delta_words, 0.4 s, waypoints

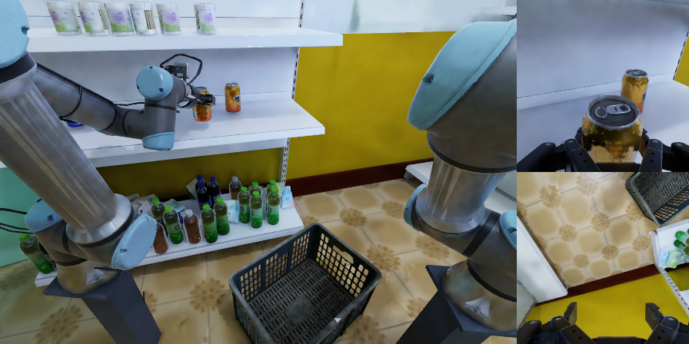R 623 157 670, 4 87 49, -99 -1 10, 88. L -203 275 842, 13 44 89, 99 0 -14, 67. Camera 1086, 0 57 82, 100 0 0

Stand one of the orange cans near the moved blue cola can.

L left 147 up 3 away 27 ccw 19 close 41
